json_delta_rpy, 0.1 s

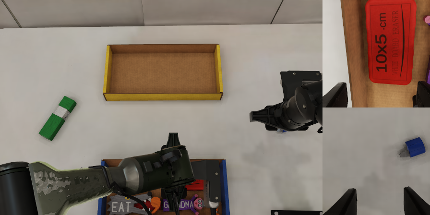R 268 -271 128, 17 0 -99, -1 -100 0, 40. L 157 -24 87, 19 -1 -98, -98 0 -19, 63. Camera -9 -11 857, 40 2 -92, 0 -100 -2

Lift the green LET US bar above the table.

{"left": {"position": {"x": 0.2, "y": -0.4, "z": -1.0}}}
